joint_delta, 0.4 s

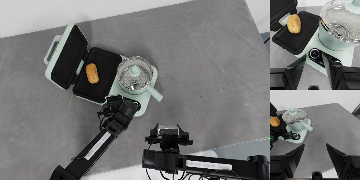R joints 71 77 66 -74 48 86, 205 -133 192, 72 -21 -66, -28 -96 0, 72. L joints -47 103 70 -23 -29 -35, 366 44 91, 67 -1 -74, -3 -100 -2, 49. Camera 123 12 1120, 26 -5 -96, -20 -98 0

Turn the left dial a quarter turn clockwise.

R500500500500500500501 L517532502543516521499
